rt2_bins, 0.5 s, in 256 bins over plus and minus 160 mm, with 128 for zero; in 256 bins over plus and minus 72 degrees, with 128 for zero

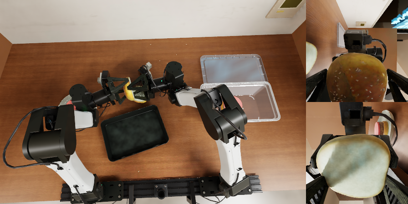R 369 101 149, -21 98 0, 0 0 -100, 78. L 394 119 148, 39 -92 0, 1 1 100, 92. Camera 67 26 789, 37 -1 -93, -5 -100 -1

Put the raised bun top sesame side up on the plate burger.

0 128 128 128 128 128 128 42 128 128 128 128 128 128 22
